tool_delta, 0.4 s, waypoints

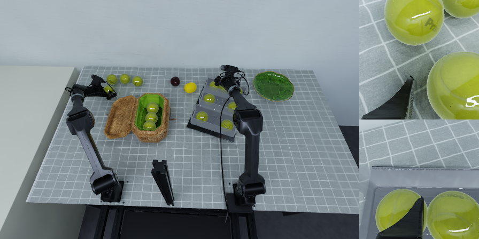R 274 849 763, 22 76 61, 94 -1 -34, 77. L -451 911 758, 39 72 57, 85 -6 -52, 91. Camera 934, -1 86 52, 100 1 0

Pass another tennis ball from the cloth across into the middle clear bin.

R508492465504495501501 L502501501501500501446
